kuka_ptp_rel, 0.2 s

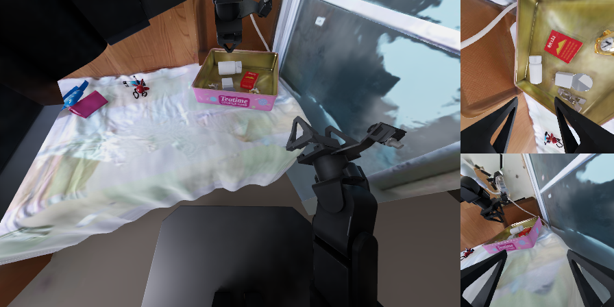R joints 18 -1 10 -143 -9 -15 31, 432 -175 92, 100 2 3, 3 -95 -32, 99. L joints 92 -14 -80 65 52 -33 -75, 733 34 158, 57 -1 -82, -82 -8 -57, 61. Torso joints 289. Base. Camera 216 24 326, 51 1 -86, 1 -100 0

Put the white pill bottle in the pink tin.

L: PTP_REL {A1 0.19, A2 -0.25, A3 -1.84, A4 0.14, A5 1.38, A6 0.96, A7 0.94}
L: GRIP(62.1)
